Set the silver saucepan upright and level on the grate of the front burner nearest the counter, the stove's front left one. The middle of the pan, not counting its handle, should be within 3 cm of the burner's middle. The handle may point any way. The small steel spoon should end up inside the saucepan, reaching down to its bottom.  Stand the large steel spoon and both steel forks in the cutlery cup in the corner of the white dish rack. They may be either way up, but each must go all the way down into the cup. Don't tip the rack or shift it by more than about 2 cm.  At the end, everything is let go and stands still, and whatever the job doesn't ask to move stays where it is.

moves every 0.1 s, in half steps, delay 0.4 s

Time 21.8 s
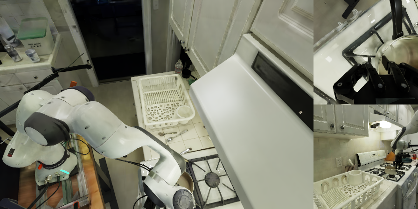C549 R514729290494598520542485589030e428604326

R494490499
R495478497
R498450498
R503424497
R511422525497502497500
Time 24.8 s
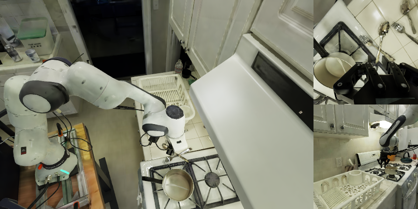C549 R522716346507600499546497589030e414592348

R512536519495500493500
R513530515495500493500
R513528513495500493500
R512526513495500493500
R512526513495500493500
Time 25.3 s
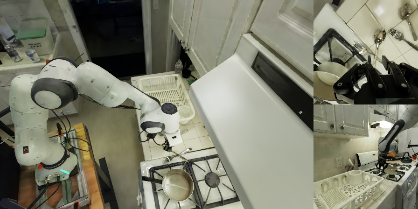C549 R521725354510599495548500588030e416595353

R512528513495500493500
R512524509495500493500
R514520503497500493500
R514514501497500493500
R515512497497500493500
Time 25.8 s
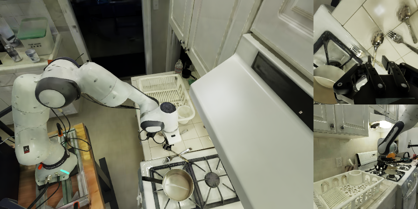C549 R520728356510599494548500588030e417596355

R515510499497500493500
R515510499497500493500
R511510498
R507510497
R504506499
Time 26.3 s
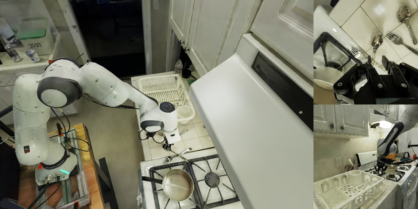C549 R520729357511599493548500588030e418597356

hold
hold
R502496500
R500496500
R500496502
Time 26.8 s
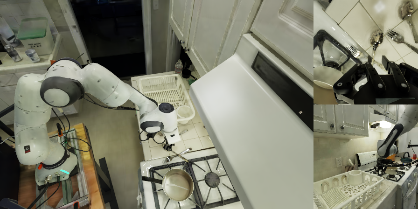C549 R522731357514599492548500588030e418598357

R500496502
R500496502
R500496502
R500496502
R500496502
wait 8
R502528500502504502500
R510554502502510502500
R512568501502510502500
R518576500500508502500
R523566497
R528554496
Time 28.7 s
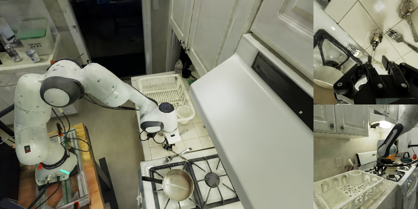C549 R522730357514599492549500587030e419599357

R527542498
R525536497
R525532499
R523532499
R516532500
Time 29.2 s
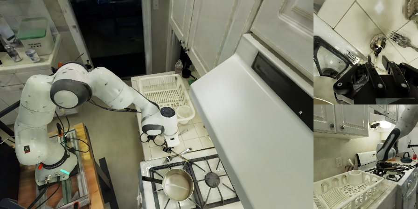C549 R522739357511599492552501585030e423603359

R511532498
R511528498501500496469
R513522499501500496469
R513518499501500496473
R513516499501500496482
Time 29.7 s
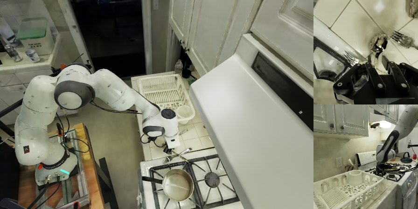C549 R522742357511599492552501585030e424605360

R513516499501500496485
R513516499501500496485
R511516498501500496485
R509516498
R507516497
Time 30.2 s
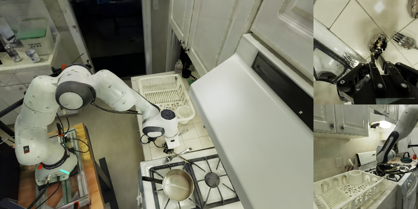C549 R522743357511599492553501585015e425606360

R507516497
R505516497
R504508499
R504500499
R504470499
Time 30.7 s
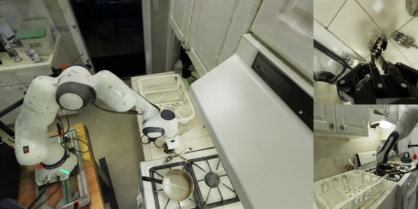C549 R523743357512599493553500585015e425605359

R504442499
R504426499
R503414497
R495430497
R486450499495498503490
R480470498495498505490
R479482495494498507490
R477486495494498507490
R477486493494500507490
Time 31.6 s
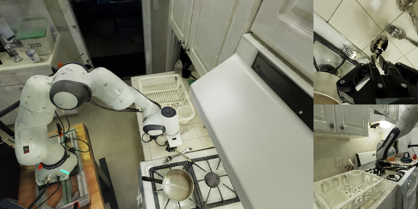C549 R526735357516599494553497585015e423603358

R481484494497500505490
R486486499
R490490500
R496494499
hold
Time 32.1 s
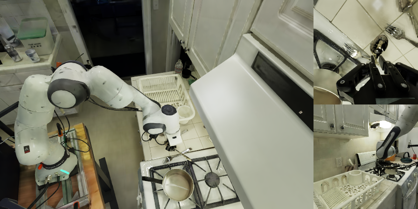C549 R525734357514599492552499585015e421601358

hold
R502504500
R502504500
R504504501
R504504501
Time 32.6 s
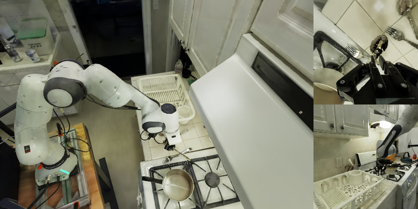C549 R523732357513599492552500585015e420600358

R504502501
R504502501
R504502501
R504502501
R504502501
R504502501
R504502501
R504502501
R504502501
R505488505504502499490
R508474508508504500490
R512436519522512503490
R514400528534518505490
R513366536545522508490
R512344539552522507490
R509338543554522508490
R507340544554522508490
R504348546552520507490
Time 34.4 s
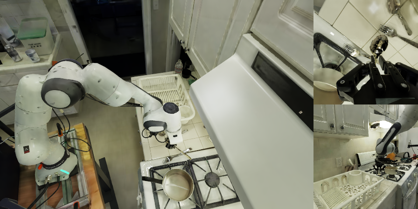C549 R526726359512599499558494581015e419598355

R506354546552520507490
R502382539551520509490
R499404534552520514490
R490442525551518517490
R486468517551516519490
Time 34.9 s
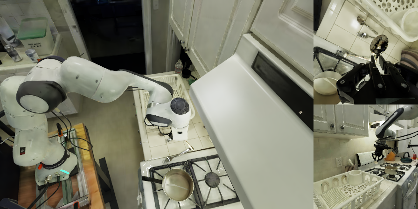C549 R530697365511596527571474565015e412591346

R485486513551516521490
R487492512551514521490
R490496510551514521490
R494498511551514519490
R497496514551514519490
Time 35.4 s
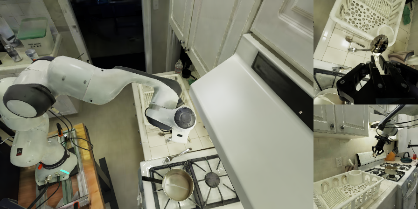C549 R529683370508584553582464545015e410589341

R499494514551516519490
R512492539545516520490
R524490560538516521490
R537488584528516523490
R544486596520514523490
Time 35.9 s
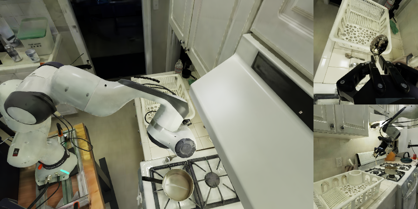C549 R525683371504566575591466525015e414591337

R550484599516514522490
R544488571511510515490
R547492568509512514490
R552496569509514516490
R558496580508516518490
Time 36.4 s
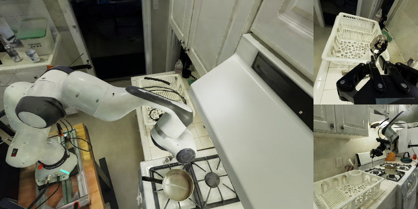C549 R528682382504551586596475511015e419594337

R551498567505514513490
R552500571505514513490
R553498573507516516490
R560496583508518518490
R551498565507516514490
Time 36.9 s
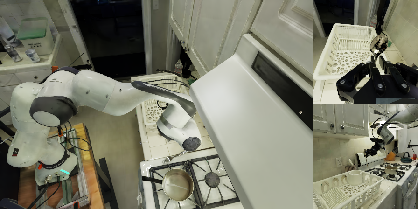C549 R533679396502547588599484506015e423598340

R552508569507516516490
R555514574508516518490
R550514560507514514490
R545536545505514513490
R539556527505514513490
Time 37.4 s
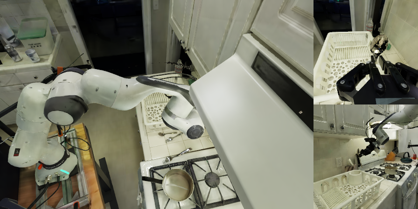C549 R539678409503545589600493500015e427603344

R534578512505514515490
R530592503505514515490
R529600500505514515490
R529594498505514515490
R527574498503512513490
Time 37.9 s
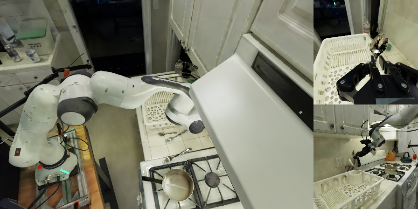C549 R543683418504543590600502495015e431609347

R527560498504512511490
R527548500504512509490
R525540499505512507490
R522534501503510507490
R520530500503510505490
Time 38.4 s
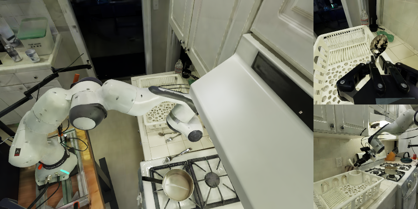C549 R544700417503544590599511491015e436617348

R520526500503508505490
R518524500503508505490
R518524500503508505490
R516524500503508505490
R516522500503508505490
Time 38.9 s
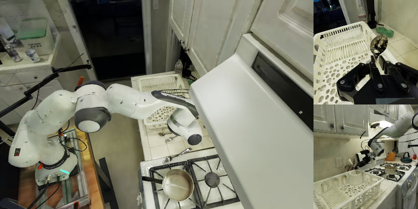C549 R545707417504543590598514489015e438621348

R516518501503508505490
R516512501503508503490
R514508501503508503490
R514506501503508503490
R514504501504508501490
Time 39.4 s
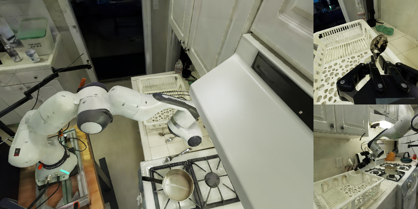C549 R546710417504544590598516488015e440623348

R514504501504508501490
R512504501502506500490
R508504500
R506502499
hold
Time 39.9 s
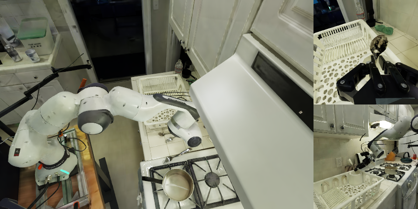C549 R547711417504543590598517487015e440624348

hold
hold
hold
hold
hold
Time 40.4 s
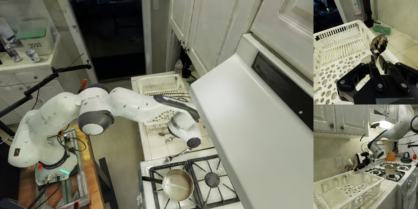C549 R548712417506542590597517485015e440625348

R498500500500500500523
R498500500500500500523
R498500500500500500523
R498500500500500500514
R498500500500500500506
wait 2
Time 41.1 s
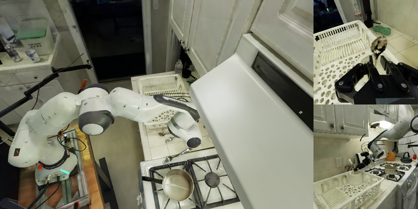C549 R548712417507542590597517485027e440625348

hold
hold
hold
hold
hold
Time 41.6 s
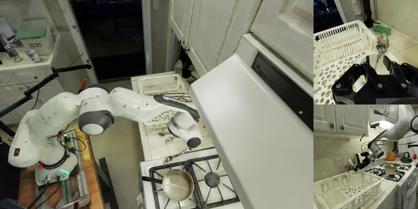C549 R548712417507542590597517485037e440624348

R498492491498500502500
R496484481
R493468456490498500500
R490450434484494499500
R480456424479484493494
R468466423478474489494
R455488433477464485495
R452508438478458479500
R453520443477452476500
R455524445477450474500
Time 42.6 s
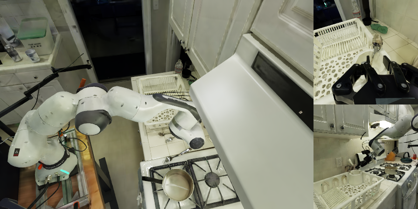C549 R550707409507548588598513486034e439622347

R459522444477450474500
R463522445477448472500
R465524443477448472500
R465524443477448472500
R467526444477448474500
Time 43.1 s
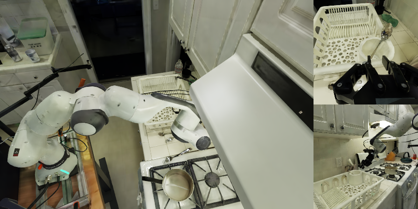C549 R544709399495559580600499507031e438620345

R465526443477448474500
R467524446477448476500
R469524446477448476500
R478520452476446478500
R485516456478444481500
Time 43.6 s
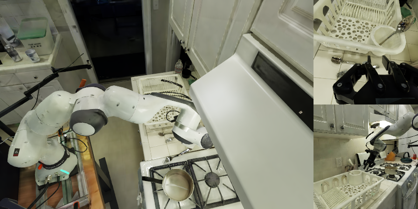C549 R540714389487571569593484534031e438620344

R497512458479442483500
R505514460481442485500
R511520461480440487500
R513524460480440487500
R515526460478440487500
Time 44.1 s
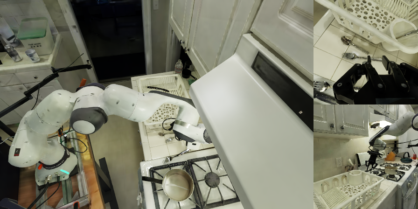C549 R537719382480581555576477561031e439620346

R517526461478440487500
R517524461478440487500
R516522463478440487500
R517520461478440489500
R517518461478440489500
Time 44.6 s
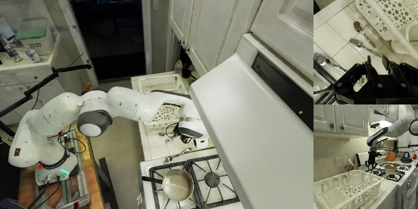C549 R539721376474588540550477583031e441627347

R517518461476442489500
R517518459476442487500
R515518460476442489500
R517516461476440487500
R523516462479442485500
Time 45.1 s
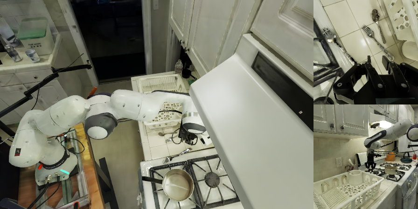C549 R542725371473594522519482597031e444635348

R523514462479446485500
R518512467482456488500
R511510468484462490500
R509508467483464492500
R507506467483464492500
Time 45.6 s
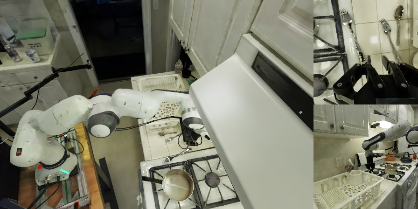C549 R545729367477597505486492599031e444638351

R504500472485470493500
R501496476487474495500
R499492477489476495500
R496488479490482498500
R494486480492486498500
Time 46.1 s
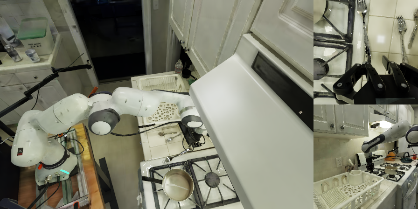C549 R548732363483598494466500594031e443638354

R492484482492490500500
R491484484492490500500
R491484484492492500500
R491484486492492500500
R492486488494494499500
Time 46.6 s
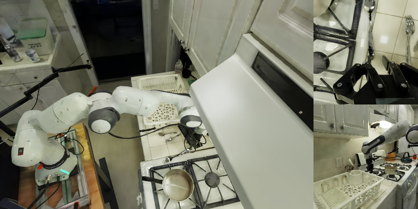C549 R550733362486599491459503591031e443637355

R493490492
R497494495
hold
hold
R502504500
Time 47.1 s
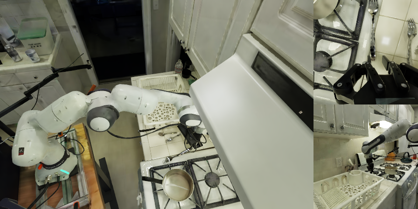C549 R549732361487598487456506590031e442635356

R504504501
R503502503
R503502503
R503500503
R503500503
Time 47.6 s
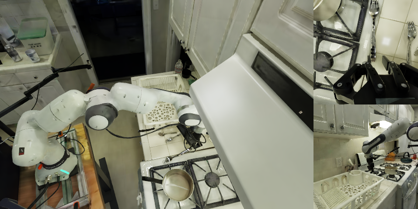C549 R548731360487598487455506589031e442633356

R503502503
R503502503
R503500503
R503500503
R503500503
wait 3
R500504500
R500504500
R501526496503502497500
R503548495506502491500
R502560492506502489500
R496564491506504491500
R491550494507504495500
R490536498507504497500
R492522500506502499500
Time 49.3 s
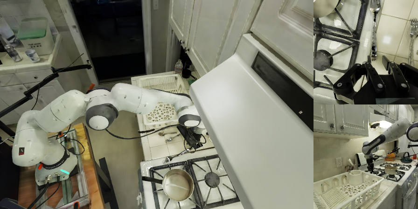C549 R550734360490599487455507589031e442634356

R492516500506502499500
R494514501
R494516501
R490516500
R486516499
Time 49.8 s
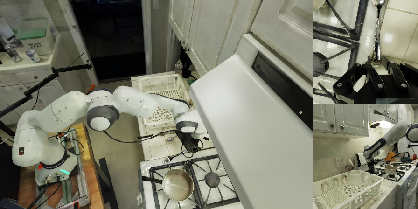C549 R549742359493599488456508589031e442635356

R486516499504502499468
R486516499504502499468
R486518499504502499471
R485518495504502501481
R483518494504502501485
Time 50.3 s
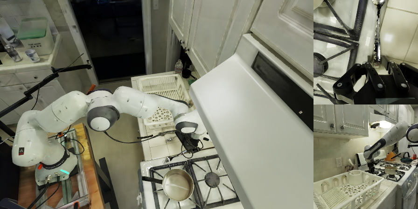C549 R549743359493599488456508589030e442635356

R483518494502502500485
R483518494502502502485
R483518494
R483518494
R483518494
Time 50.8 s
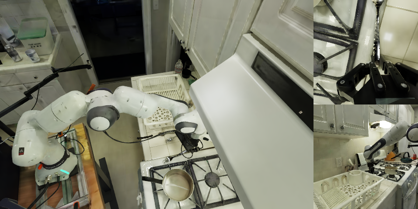C549 R550743359494599489456507590015e442635356

R483518494
R485510495
R485500495
R485472495
R485444495
R483428494
R481418494
R475432492
R471454492501500506490
R470472489498500508490
R470484489498500508490
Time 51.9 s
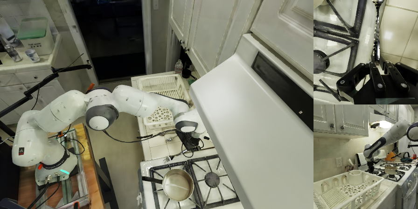C549 R551739360495599490456507590015e442633356

R473486492498500508490
R475484492499498506490
R479482493
R485484495
R490488498
